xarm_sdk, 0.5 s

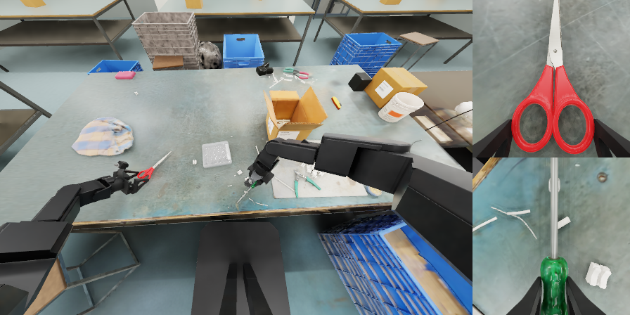R 427 -66 36, -24 21 -95, 69 73 -2, 21. L 463 486 29, 60 -37 -71, -52 -85 1, 69. Base. Camera 218 23 637, 50 0 -86, -1 -100 0
right.set_servo_cartesian([427.3, -65.8, 35.8, -179.0, -18.3, 136.2])
right.set_gripper_position(176)
left.set_servo_cartesian([463.0, 486.1, 29.5, 178.9, -44.7, -30.4])
left.set_gripper_position(585)
base.move(0.0, 0.0, 0.0)

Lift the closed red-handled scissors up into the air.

right.set_servo_cartesian([416.5, -129.8, 49.5, -180.5, -17.6, 127.8])
right.set_gripper_position(57)
left.set_servo_cartesian([466.4, 444.2, 60.9, 180.1, -44.6, -38.7])
left.set_gripper_position(343)
base.move(0.0, 0.0, 0.1)
